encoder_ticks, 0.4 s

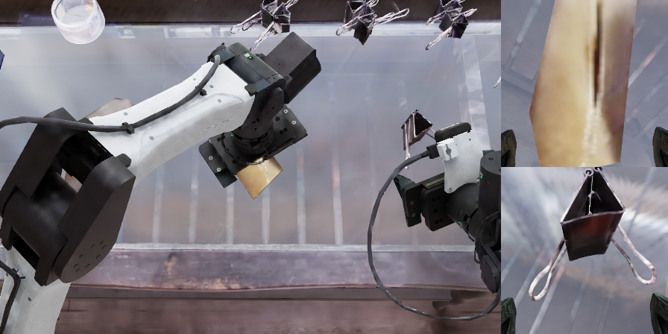R joints 10 81 10 30 -11 -8, 287 -230 23, 70 30 -64, 38 -92 -2, 92. L joints -43 127 96 -59 0 -77, 308 21 24, 1 0 -100, 55 -83 1, 90. Camera -1 -7 864, 33 4 -94, 1 -100 -4
2157,2964,2162,2388,1928,1961,92,1559,3496,3143,1381,2049,1175,90

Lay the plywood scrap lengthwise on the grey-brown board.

2149,3041,2182,2483,1905,1943,92,1557,3512,3109,1423,2050,1172,50
